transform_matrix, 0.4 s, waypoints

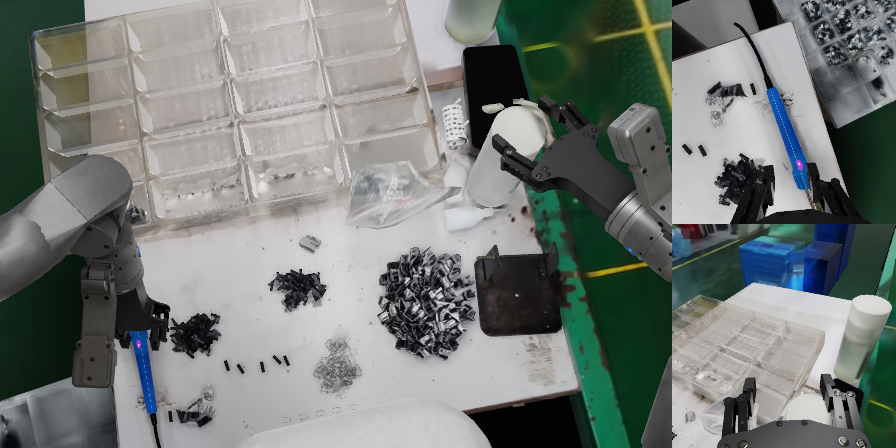R 415 -251 284, 85 46 -26, 49 -87 2, 62. L 308 230 59, -38 8 -92, 25 97 -2, 31. Camera 105 17 1117, 28 -5 -96, -19 -98 0
right matrix: 0.220 0.486 0.845 0.415 0.145 -0.874 0.465 -0.251 0.965 0.020 -0.263 0.284; gripper: 0.062
left matrix: -0.889 0.248 -0.384 0.308 0.236 0.969 0.078 0.230 0.392 -0.021 -0.920 0.059; gripper: 0.031

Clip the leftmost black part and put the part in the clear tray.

right matrix: 0.200 0.688 0.697 0.352 0.225 -0.725 0.651 -0.177 0.953 0.027 -0.300 0.226; gripper: 0.050
left matrix: -0.750 0.612 -0.250 0.294 0.608 0.787 0.102 0.201 0.259 -0.075 -0.963 0.061; gripper: 0.026
